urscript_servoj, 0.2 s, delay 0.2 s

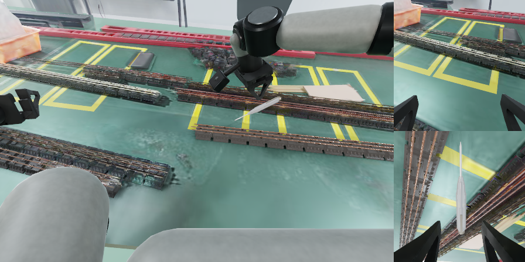R joints -82 31 -75 -100 -26 45 -96, 528 -107 128, 10 -35 -93, 96 27 0, 44. L joints 17 26 64 -138 35 59 -27, 455 501 159, 95 17 -26, 18 -98 -1, 89. Torso joints 478. Base. Camera 65 59 442, 70 0 -72, 0 -100 0
servoj([-1.4259, 0.5443, -1.3010, -1.7368, -0.4491, 0.7822, -1.6668]) # right
rq_move(130) # right
servoj([0.3048, 0.4465, 1.1237, -2.4117, 0.6119, 1.0345, -0.4711]) # left
rq_move(3) # left
set_torso([0.478])
set_base([0.000, 0.000, 0.0000])

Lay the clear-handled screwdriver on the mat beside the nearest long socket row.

servoj([-1.4148, 0.5774, -1.3453, -1.6941, -0.4102, 0.7309, -1.5692]) # right
set_base([0.000, 0.000, -0.0001])
